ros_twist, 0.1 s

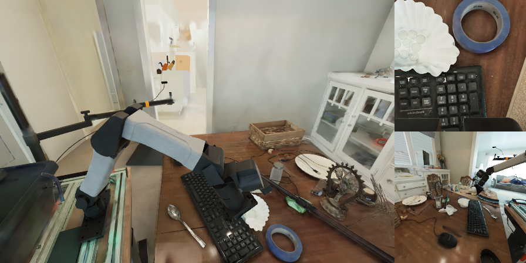R 427 -225 129, 45 -4 -89, 0 -100 5, 0. Camera 230 -485 609, 28 84 -45, 95 -32 -1

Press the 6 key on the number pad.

twist: {linear: {x: 0.002, y: -0.011, z: -0.029}, angular: {x: 0.02, y: 0.07, z: 0.01}}
gripper: {position: 0.000}
